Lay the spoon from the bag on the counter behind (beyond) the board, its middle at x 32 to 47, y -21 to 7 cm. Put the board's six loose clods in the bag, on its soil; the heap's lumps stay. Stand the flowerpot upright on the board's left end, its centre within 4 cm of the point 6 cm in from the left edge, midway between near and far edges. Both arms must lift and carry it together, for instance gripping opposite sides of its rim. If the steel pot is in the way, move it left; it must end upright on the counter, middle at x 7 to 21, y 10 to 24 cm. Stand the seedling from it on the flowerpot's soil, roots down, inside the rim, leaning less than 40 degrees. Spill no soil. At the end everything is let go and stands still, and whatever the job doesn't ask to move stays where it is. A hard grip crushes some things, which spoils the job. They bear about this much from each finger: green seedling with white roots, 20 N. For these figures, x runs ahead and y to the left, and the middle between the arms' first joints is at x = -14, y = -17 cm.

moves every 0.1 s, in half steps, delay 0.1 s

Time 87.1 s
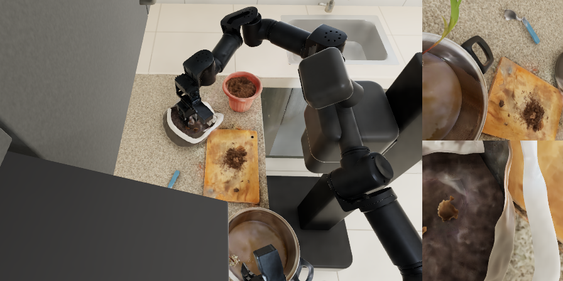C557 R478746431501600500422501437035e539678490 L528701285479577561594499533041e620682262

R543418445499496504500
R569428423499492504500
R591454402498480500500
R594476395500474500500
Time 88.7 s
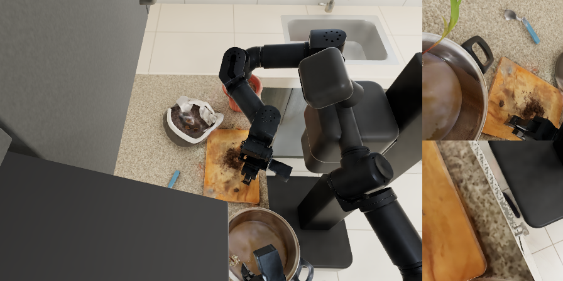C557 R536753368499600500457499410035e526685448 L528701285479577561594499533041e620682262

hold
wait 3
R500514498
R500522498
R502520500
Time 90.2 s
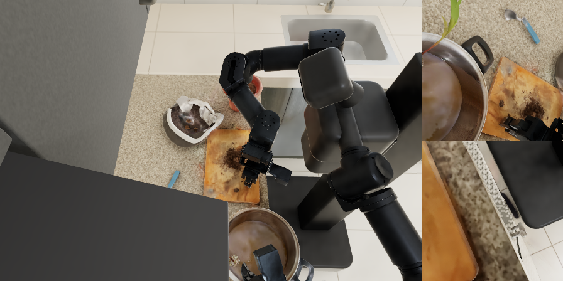C557 R537757367499600499456499410021e527688448 L528701285479577561594499533041e620682262

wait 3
R489470515
R475440526
R440416544497498503490
R420410563497494503490
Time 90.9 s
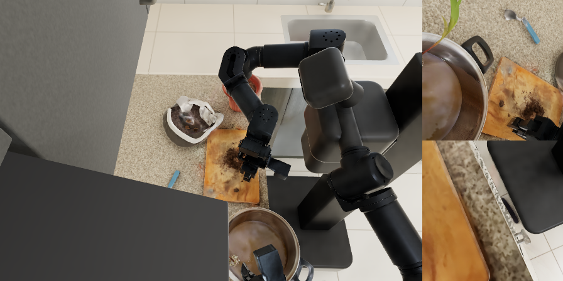C557 R534751372501600501458501409021e527685453 L528701285479577561594499533041e620682262

R401420579499494504490
R395430583497494505490
R394442587499496504490
R391450592499496504490
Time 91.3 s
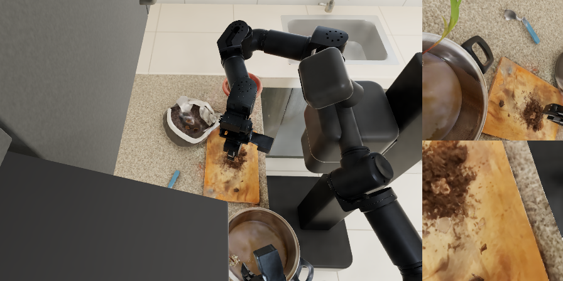C557 R518737387501600501465501406021e529676471 L528701285479577561594499533041e620682262

R392460594498494502490
R390466596498496502490
R392478596499496504490
R392486596499496504490
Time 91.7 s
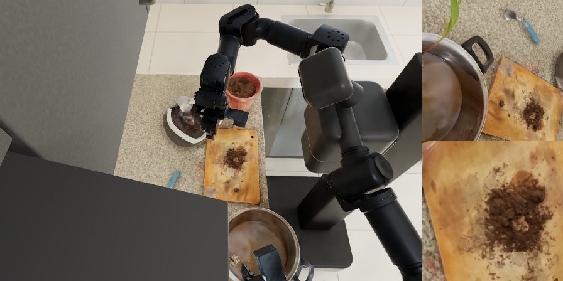C557 R497731406501600500471501404021e533671483 L528701285479577561594499533041e620682262

R394506593
R395522591498502502490
R418548573
R439566557
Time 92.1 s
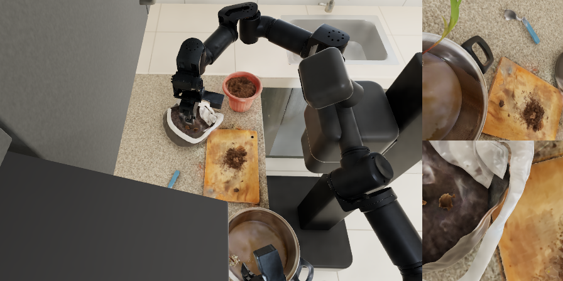C557 R477734425500600499473499404021e535671485 L528701285479577561594499533041e620682262

R466568530
R481562516
R493534504500498500515
R498512500500500500515
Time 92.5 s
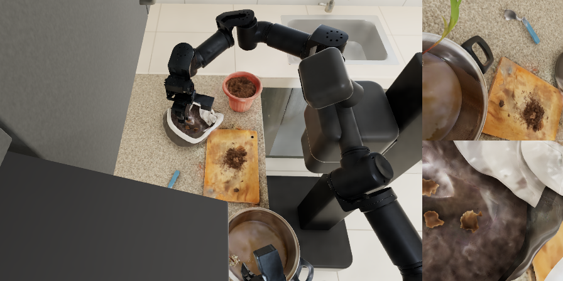C557 R471746431500600500473500404022e533676482 L528701285479577561594499533041e620682262

R497498497500500500513
R497496497
R497496497
R498496498
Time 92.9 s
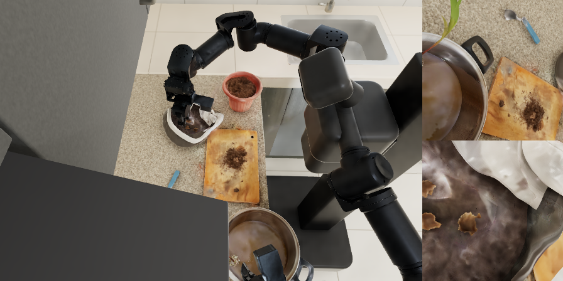C557 R471747431501600500473500404035e533676481 L528701285479577561594499533041e620682262

R498496498
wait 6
R508464490
R516430482
R543416452498502502500
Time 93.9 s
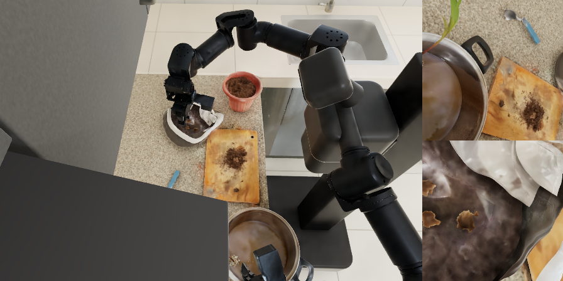C557 R472743430501600500473501404035e533675482 L528701285479577561594499533041e620682262

R568420428
R588450407498506502500
R595476401498512502500
R603504399500510500500
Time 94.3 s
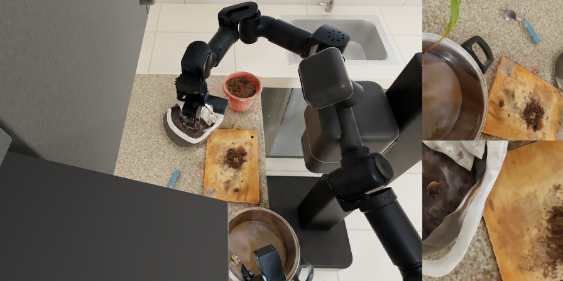C557 R485730415499600500466500406035e534670484 L528701285479577561594499533041e620682262

R604516395500510498500
R604530397500510498500
R605540399500510498500
R603552401502510498500
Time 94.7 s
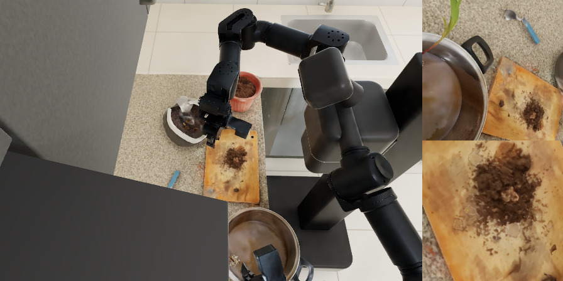C557 R504733395498600499456499410035e530673476 L528701285479577561594499533041e620682262

R603560401502510498500
R597568409499506496500
R589574419499502496500
R566572444
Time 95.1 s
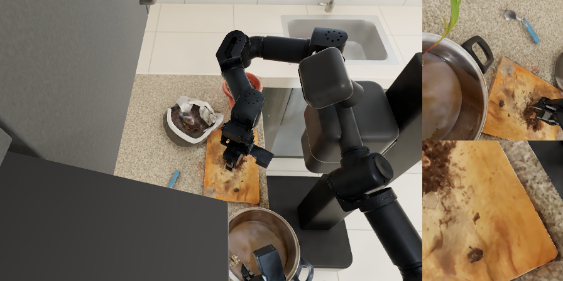C557 R522744376498600499449498414035e526680459 L528701285479577561594499533041e620682262

R547568461
R523542483
R514518497
R502504502
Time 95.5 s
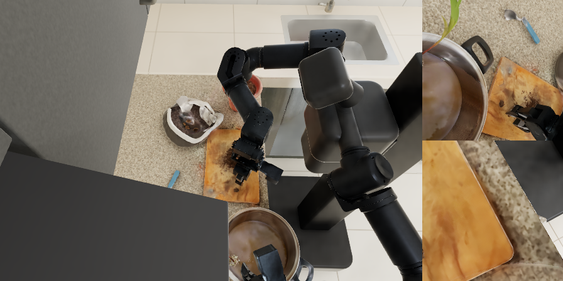C557 R529754369500600499449499414035e526686449 L528701285479577561594499533041e620682262

R502504502
R502504502
R502504502
hold
hold
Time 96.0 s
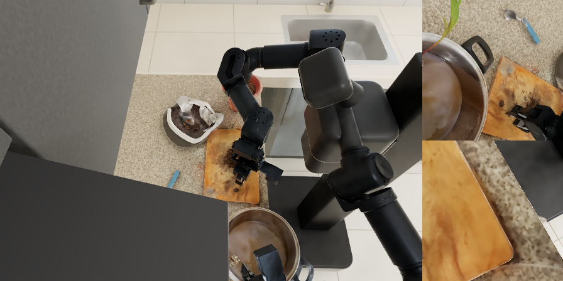C557 R529754369500600500449499414035e527687449 L528701285479577561594499533041e620682262

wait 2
R500510500
R502520498
R502518500
R502512500
R500504498500500500464
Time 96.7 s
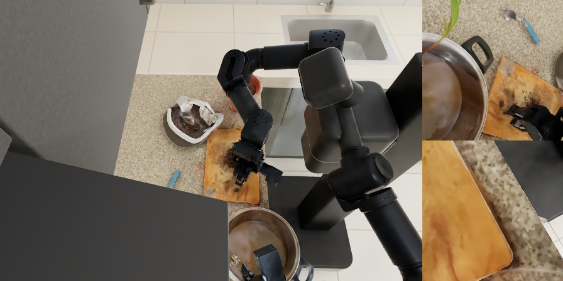C557 R530757369500600500449500414035e527688449 L528701285479577561594499533041e620682262

R500502498500500500464
R500502500502500500477
R500504502502500500482
R500504502502500500482
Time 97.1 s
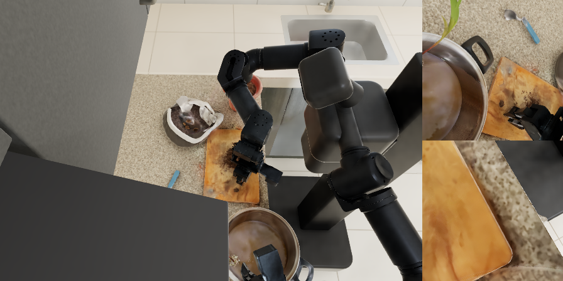C557 R530757369500600499449499414019e527688449 L528701285479577561594499533041e620682262

R500504502502500500482
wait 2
R500504502
R500504502
R500504502e502508502
R501504504e503508503
R503504503
R502504502
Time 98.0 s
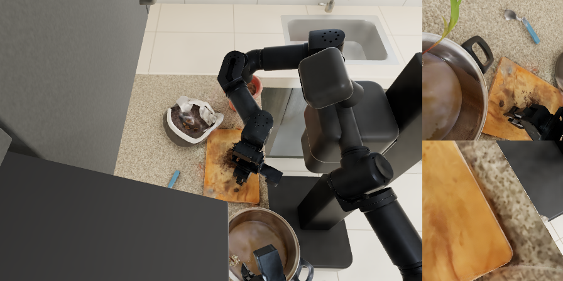C557 R529757368499600500449499414019e527689449 L528701285479577561594499533041e620682262

R502504502
R489472515
R477442528
R443416547495506505490
R426410565491510506490
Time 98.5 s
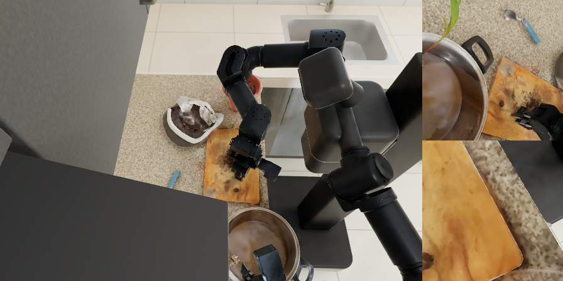C557 R527750373500600500449500414019e527686454 L528701285479577561594499533041e620682262

R413418581493512506490
R408426586493512508490
R405438591492512508490
R404446593492512508490
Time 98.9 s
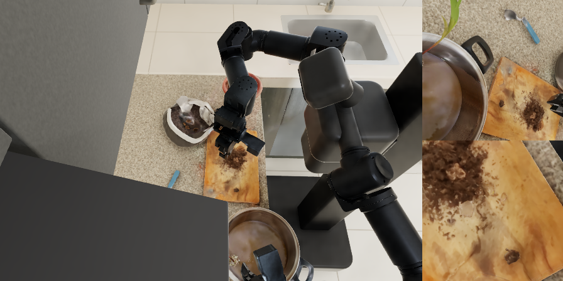C557 R511736388497600495444494418019e529678472 L528701285479577561594499533041e620682262

R398460596493514506490
R397470599493514506490
R399498600493512506490
R403520597495510505490
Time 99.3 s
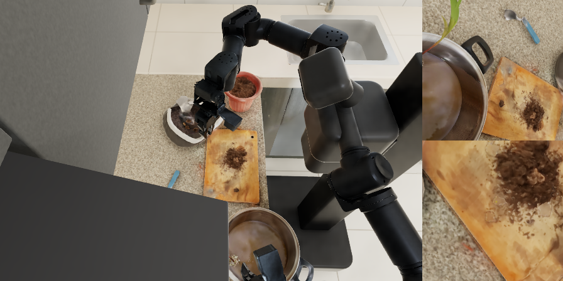C557 R492730407492599490438488422019e536675487 L528701285479577561594499533041e620682262

R427554578498508502490
R447578559
R476582532
R490570519e503540493
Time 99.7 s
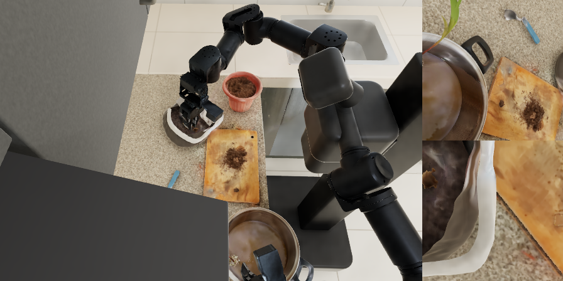C557 R478740421489599489436485425019e540677492 L528701285479577561594499533041e620682262

R499538504502500498523e503530493
R502514498499500496523
R499498496498500500518
R500498498500500500505
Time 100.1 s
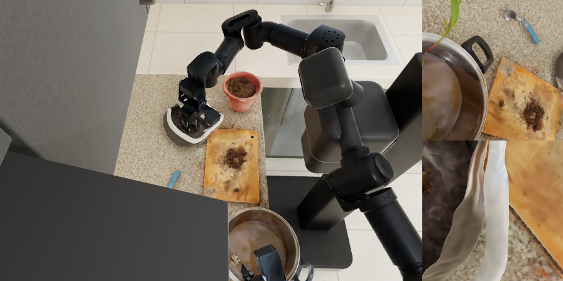C557 R477747422491599490435486425038e540682491 L528701285479577561594499533041e620682262

hold
hold
hold
hold
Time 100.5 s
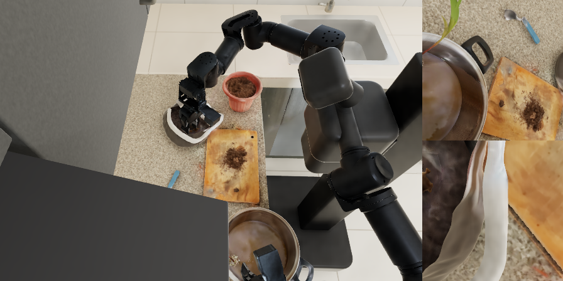C557 R477747422491599490435486425040e540682491 L528701285479577561594499533041e620682262

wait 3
R503464495
R508428490
R522402460
R540398438500498502500
R563430406502494500500
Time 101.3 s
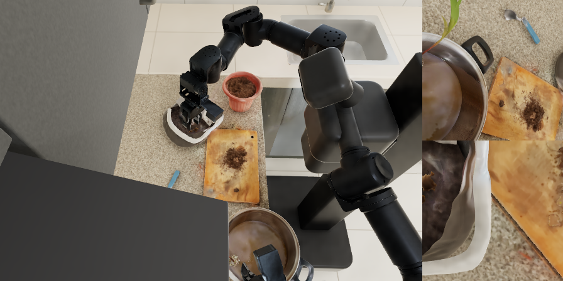C557 R481734418492599491434488426040e539678490 L528701285479577561594499533041e620682262

R573462394504492499500e465498442
R583500385505490497500
R583520385505492495500
R586542391507492492500
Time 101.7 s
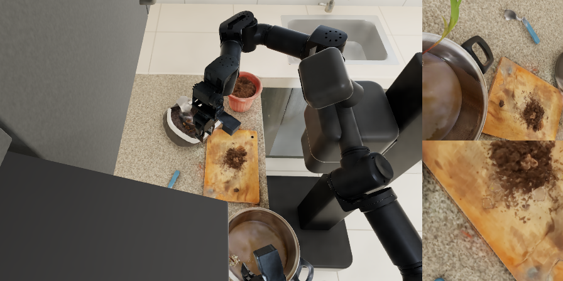C557 R495727397493600493437491423040e532677479 L528701285479577561594499533041e620682262

R585552393507492494500
R584562397507492494500
R584568399507490492500e484516389
R574574408505492495500e492520397
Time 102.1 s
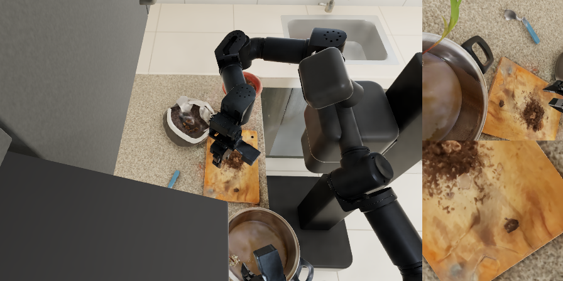C557 R511737376498600497440496420040e527682459 L528701285479577561594499533041e620682262

R562576419506496499500
R548570440
R540564458
R518536482
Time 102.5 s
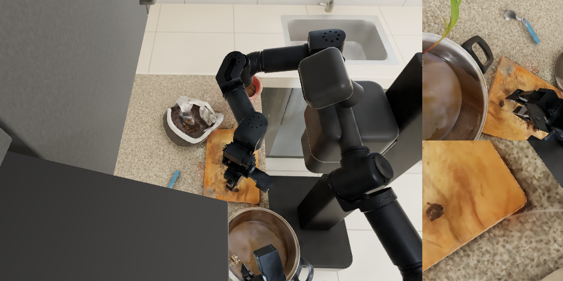C557 R522751361499600500442499419040e527687443 L528701285479577561594499533041e620682262

R509516496
hold
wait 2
R500512500
R500524500
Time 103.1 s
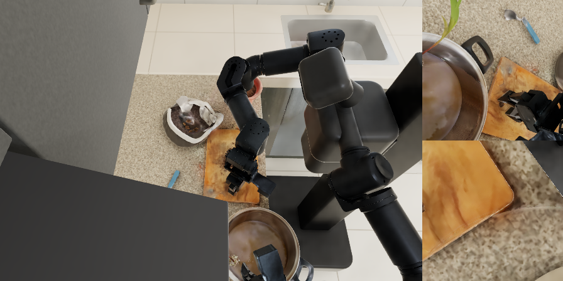C557 R523754359499600500442499419040e527689440 L528701285479577561594499533041e620682262

R502522502
R504514501
R502506500500500500460
R500502500500500500460
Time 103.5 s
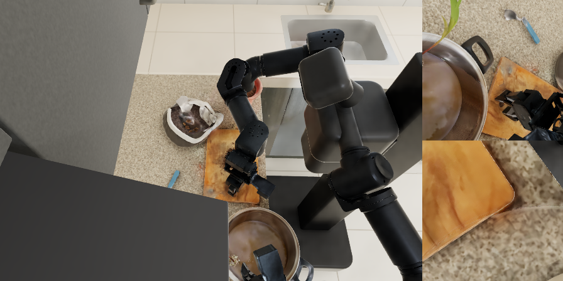C557 R523757359499600500441499419034e528691440 L528701285479577561594499533041e620682262

R500504502500500498472
R500504502502500498479
R500504502502500500479
R500504502500500500479
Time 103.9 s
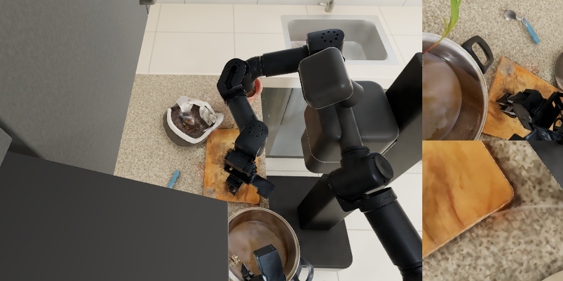C557 R523757359500600499442499419022e528691440 L528701285479577561594499533041e620682262

R501504504
R501504504
R501504504
R501504504
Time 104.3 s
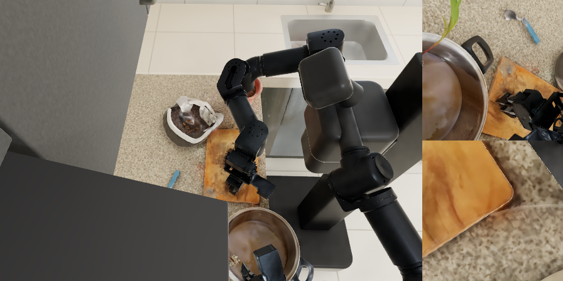C557 R523757359500600499442499419022e528690441 L528701285479577561594499533041e620682262

R501504504
R501504504
R501504504
R501504504
R493468516
R486434530
R459406554498488502490
R442402580498478502490
R425416605499480504490
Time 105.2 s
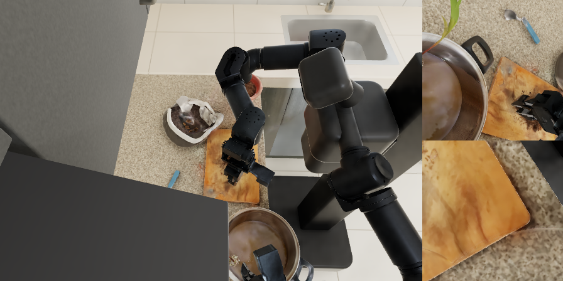C557 R520745368502600500448501415022e526684450 L528701285479577561594499533041e620682262

R422430611499478504490
R420448618498478502490
R416456621498478502490
R417470625498480502490e534466591
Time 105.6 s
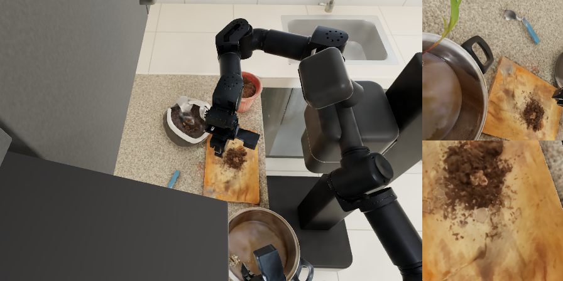C557 R506734390501600500465501406022e529675472 L528701285479577561594499533041e620682262

R418480627498480502490e535472574
R418502629500484502490
R421518624500488502490
R435544605
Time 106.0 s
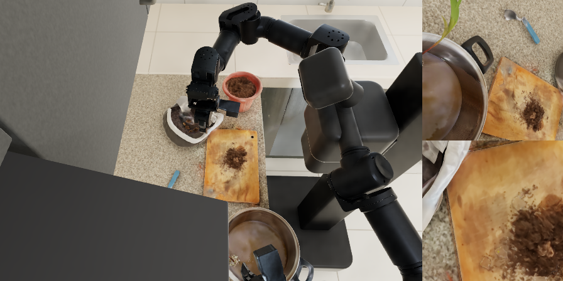C557 R491732415500600500481500402022e535672486 L528701285479577561594499533041e620682262

R448562587
R471570554
R485566532
R496538509500500498516
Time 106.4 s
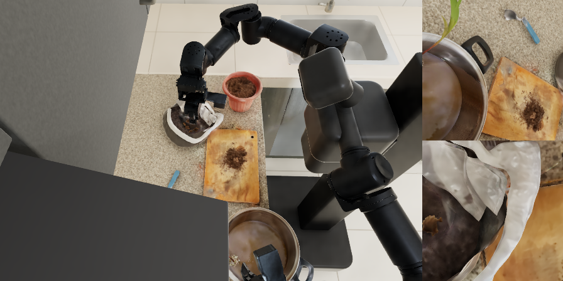C557 R481744430499600500482500402022e537675489 L528701285479577561594499533041e620682262

R500512502500500498516e502516498
R499498496500500500514e502510500
R499498496
R497496497
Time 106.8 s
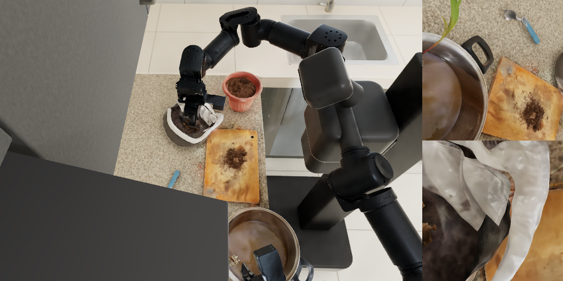C557 R481748431501600500481500402037e537678489 L528701285479577561594499533041e620682262

R497496497
R498496498
hold
hold
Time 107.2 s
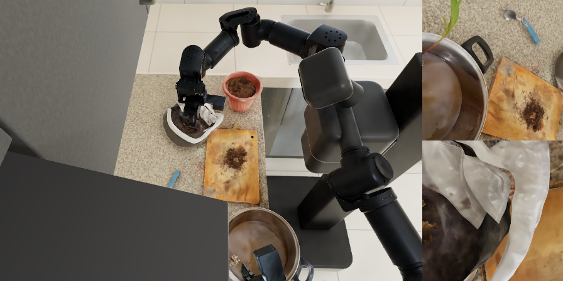C557 R481747431500600500481500402037e537677489 L528701285479577561594499533041e619682262

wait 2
R502468502 L498500539494510501500
R503438503 L496500577488520501500
R503408512 L495500616481532498500
R509396521 L495502634479536497500
R515390531495498505500 L497502642479538497500
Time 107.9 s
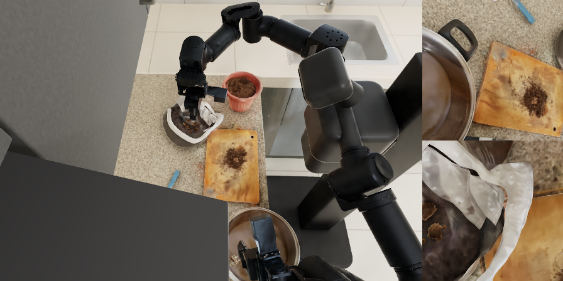C557 R483735432502600500482501402037e539673491 L527701302488582556598501519041e612678260

R520390536493498504500 L497502642479536498500
R527396549493498504500 L497504642480538502500
R533400556491496504500 L499504642480542504500
R539410567487494505500 L498506640487552515500
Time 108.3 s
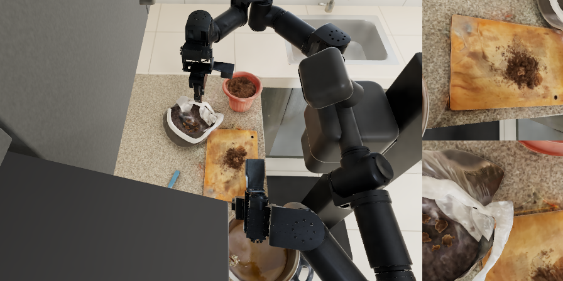C557 R489713440501600495484495401037e546665500 L526702331501589545600502493041e590666259

R543418572487494505500 L498506640495562524500
R550430579486496503500 L502510639497562525500
R555438582486496503500 L500512637497560525500
R559454591488496503500e584488547 L500510639499560525500
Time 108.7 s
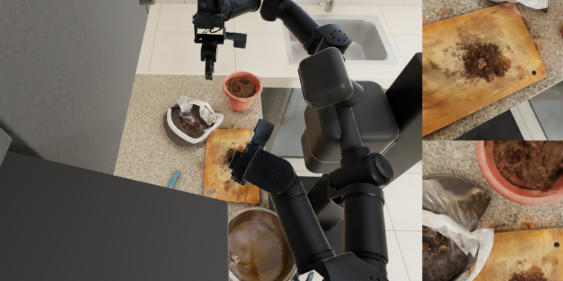C557 R499698454500599485489485402037e559662510 L525703360503592540586518453041e566654267

R564466592488496503500e587494542 L500510639499560525500
R568484595488496503500 L500512639499560525500
R570496593486496503500 L501512641499558525500
R571518589486496501500 L504516640500560527500
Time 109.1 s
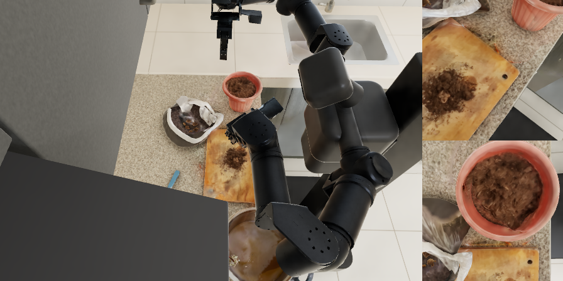C557 R512692472499597476495476403037e576662518 L524705389502592539553532421041e544648286

R570532585486496501500 L509520641500562527500
R563552570488498501500 L518532635498544517500
R558564559490498500500 L522542635498526511500
R547582537 L531548628500522508500
